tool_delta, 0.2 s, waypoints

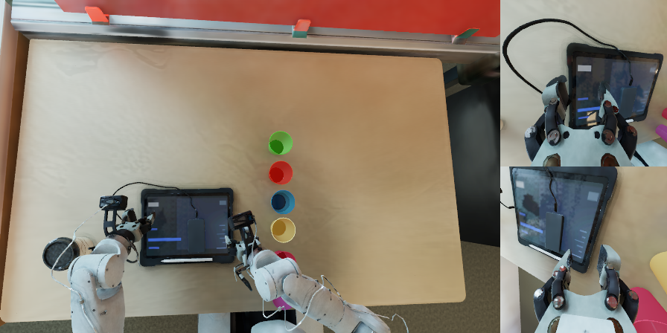R 46 927 -109, -41 85 34, 90 33 27, 48. L -238 938 -44, 20 84 50, 96 -27 7, 53. Camera 1008, 10 99 12, 99 -10 0

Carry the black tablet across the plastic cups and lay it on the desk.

R480505524499498504499 L500482519500500499499
